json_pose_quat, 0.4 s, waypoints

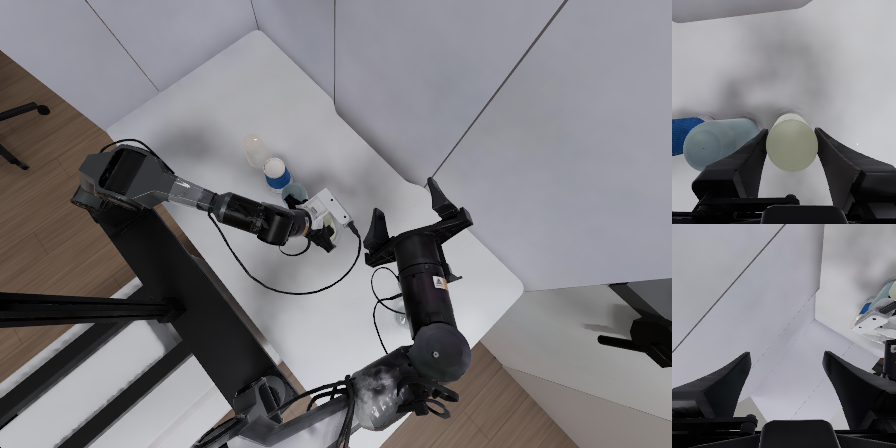R 422 -224 388, 61 73 -32, -70 30 -65, 93. L 351 -90 106, 44 -2 -90, -6 -100 -1, 56. Camera 232 -269 832, 19 20 -96, 74 -67 0
{"right": {"position": [0.422, -0.224, 0.388], "rotation": [0.580, -0.592, 0.558, 0.034], "gripper": 0.093}, "left": {"position": [0.351, -0.090, 0.106], "rotation": [0.001, 0.974, -0.030, 0.226], "gripper": 0.056}}

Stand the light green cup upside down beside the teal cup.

{"right": {"gripper": 0.094}, "left": {"position": [0.353, -0.088, 0.099], "rotation": [-0.002, 0.973, -0.027, 0.231], "gripper": 0.074}}
